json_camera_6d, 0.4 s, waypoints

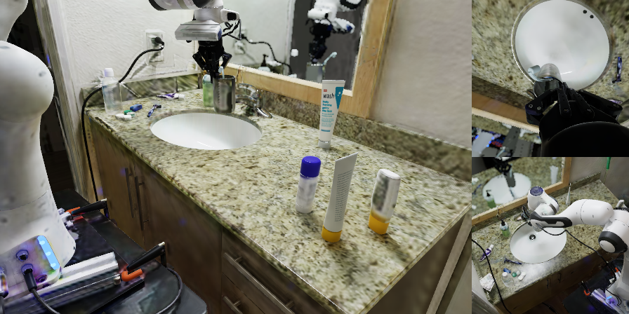R -71 -255 1055, 6 83 55, -93 -15 34, 8. Camera 377, 2 -90 -43
{"arm": {"position": [-0.071, -0.255, 1.055], "rotation": [-0.367, 0.533, -0.763, -0.928, -0.153, 0.340], "gripper": 0.008}}

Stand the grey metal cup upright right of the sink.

{"arm": {"position": [0.040, -0.201, 0.928], "rotation": [-0.556, 0.501, -0.663, -0.827, -0.257, 0.500], "gripper": 0.000}}
